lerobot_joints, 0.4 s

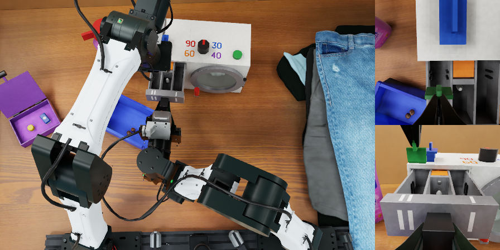R joints 64 126 56 66 69 3, 342 82 140, 99 -11 -1, -11 -99 1, 20. L joints -21 115 115 -72 -4 -14, 426 104 208, 32 -5 -95, -11 -99 1, 3. Camera 28 28 894, 33 -1 -95, -2 -100 0
{"right_j1.pos": 64.0, "right_j2.pos": 125.6, "right_j3.pos": 56.3, "right_j4.pos": 66.2, "right_j5.pos": 69.4, "right_j6.pos": 2.9, "right_grip.pos": 22, "left_j1.pos": -21.2, "left_j2.pos": 114.9, "left_j3.pos": 114.8, "left_j4.pos": -71.7, "left_j5.pos": -4.0, "left_j6.pos": -13.7, "left_grip.pos": 3}

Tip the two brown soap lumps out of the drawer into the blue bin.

{"right_j1.pos": 64.0, "right_j2.pos": 125.6, "right_j3.pos": 56.3, "right_j4.pos": 66.2, "right_j5.pos": 69.4, "right_j6.pos": 2.9, "right_grip.pos": 0, "left_j1.pos": -21.2, "left_j2.pos": 116.5, "left_j3.pos": 115.8, "left_j4.pos": -71.8, "left_j5.pos": -3.9, "left_j6.pos": -13.9, "left_grip.pos": 0}
